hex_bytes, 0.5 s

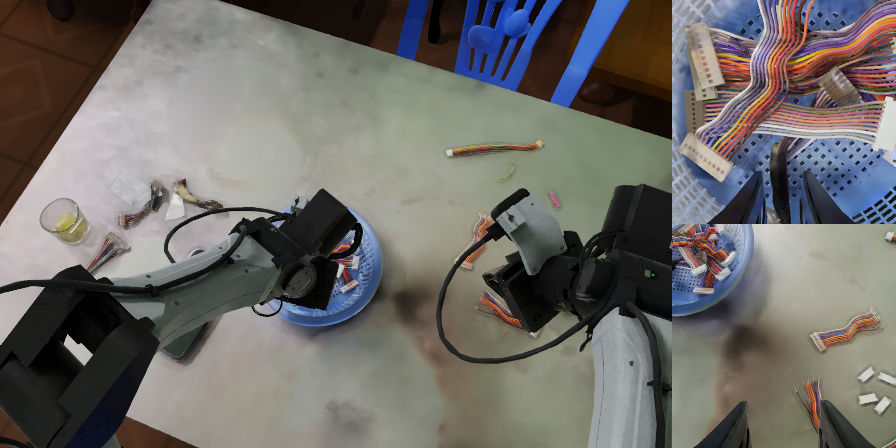R 198 685 253, -36 82 44, 79 2 61, 36. L -47 843 293, 7 97 24, 96 0 -28, 20. Camera 872, 0 91 42, 100 0 0

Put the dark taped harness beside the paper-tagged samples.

800800800800800800A318078018027F07F77FAD06
